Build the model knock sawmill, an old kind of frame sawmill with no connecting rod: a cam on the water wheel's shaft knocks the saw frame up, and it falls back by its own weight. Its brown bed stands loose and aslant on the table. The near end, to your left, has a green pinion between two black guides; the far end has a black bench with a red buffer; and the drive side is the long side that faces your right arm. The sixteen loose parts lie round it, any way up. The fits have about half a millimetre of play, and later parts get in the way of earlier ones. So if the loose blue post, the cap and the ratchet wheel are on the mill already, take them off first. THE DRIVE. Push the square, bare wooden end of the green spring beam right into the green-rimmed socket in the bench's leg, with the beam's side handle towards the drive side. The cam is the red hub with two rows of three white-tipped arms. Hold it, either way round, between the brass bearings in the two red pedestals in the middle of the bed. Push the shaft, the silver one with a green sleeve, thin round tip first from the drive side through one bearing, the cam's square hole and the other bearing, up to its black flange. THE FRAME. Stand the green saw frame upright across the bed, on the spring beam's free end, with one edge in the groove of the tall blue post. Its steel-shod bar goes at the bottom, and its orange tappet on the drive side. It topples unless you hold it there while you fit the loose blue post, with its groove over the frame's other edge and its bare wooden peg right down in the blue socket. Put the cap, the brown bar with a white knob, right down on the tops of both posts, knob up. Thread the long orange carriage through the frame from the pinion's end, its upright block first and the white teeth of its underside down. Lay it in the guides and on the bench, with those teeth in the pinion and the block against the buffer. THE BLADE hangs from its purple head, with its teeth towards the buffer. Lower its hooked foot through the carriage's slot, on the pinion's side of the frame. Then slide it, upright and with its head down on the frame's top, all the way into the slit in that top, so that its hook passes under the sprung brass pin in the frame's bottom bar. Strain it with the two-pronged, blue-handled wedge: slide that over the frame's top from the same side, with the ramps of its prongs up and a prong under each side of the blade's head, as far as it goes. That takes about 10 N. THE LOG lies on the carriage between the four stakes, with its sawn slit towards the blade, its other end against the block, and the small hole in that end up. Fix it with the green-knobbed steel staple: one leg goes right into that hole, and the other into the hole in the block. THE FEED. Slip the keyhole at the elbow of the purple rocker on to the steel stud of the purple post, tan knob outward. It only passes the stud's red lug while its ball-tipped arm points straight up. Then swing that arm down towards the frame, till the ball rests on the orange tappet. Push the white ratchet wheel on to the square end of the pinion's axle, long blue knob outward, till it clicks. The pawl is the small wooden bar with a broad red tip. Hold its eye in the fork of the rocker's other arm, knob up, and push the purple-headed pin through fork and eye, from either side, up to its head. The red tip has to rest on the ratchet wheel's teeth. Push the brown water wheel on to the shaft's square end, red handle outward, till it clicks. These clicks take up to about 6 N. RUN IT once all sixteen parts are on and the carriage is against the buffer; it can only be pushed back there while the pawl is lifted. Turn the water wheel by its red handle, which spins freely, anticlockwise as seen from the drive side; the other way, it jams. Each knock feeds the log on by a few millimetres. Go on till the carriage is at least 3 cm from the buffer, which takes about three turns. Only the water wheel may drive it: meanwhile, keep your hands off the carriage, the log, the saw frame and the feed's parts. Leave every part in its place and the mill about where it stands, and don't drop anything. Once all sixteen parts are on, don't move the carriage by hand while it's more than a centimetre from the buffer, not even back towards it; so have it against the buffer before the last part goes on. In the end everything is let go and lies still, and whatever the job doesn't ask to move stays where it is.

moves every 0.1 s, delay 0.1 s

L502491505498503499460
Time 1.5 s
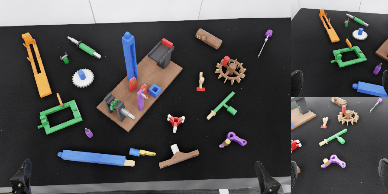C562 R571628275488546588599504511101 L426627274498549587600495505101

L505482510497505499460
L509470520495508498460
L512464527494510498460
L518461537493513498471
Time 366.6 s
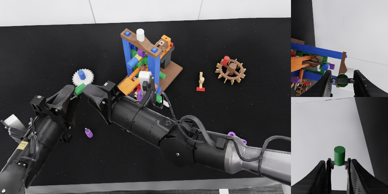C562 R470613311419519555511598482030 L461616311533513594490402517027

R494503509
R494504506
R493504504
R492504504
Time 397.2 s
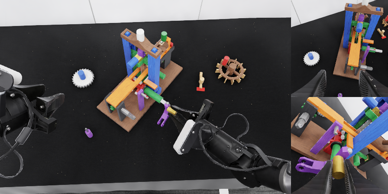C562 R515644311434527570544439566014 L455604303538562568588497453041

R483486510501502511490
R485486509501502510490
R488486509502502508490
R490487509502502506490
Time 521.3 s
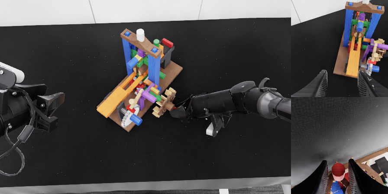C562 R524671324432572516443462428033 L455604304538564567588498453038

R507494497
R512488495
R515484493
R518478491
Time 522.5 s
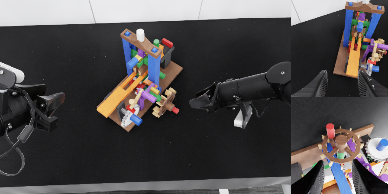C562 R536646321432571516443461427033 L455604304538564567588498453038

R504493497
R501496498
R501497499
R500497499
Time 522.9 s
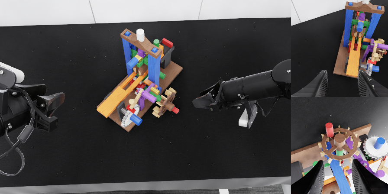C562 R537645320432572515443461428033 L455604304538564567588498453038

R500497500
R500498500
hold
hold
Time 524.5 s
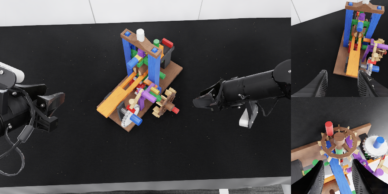C562 R537644320432572516443462427033 L455604304538564567588498453038

done
